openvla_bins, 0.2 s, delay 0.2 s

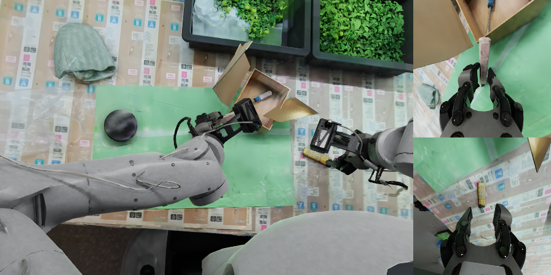R 306 38 849, -32 8 94, 40 -89 21, 49. L 15 -31 848, 12 -38 92, 45 85 29, 16. Camera 861, 15 -18 -97

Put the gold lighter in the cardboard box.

128 128 128 128 128 128 105 166 108 122 103 116 130 0
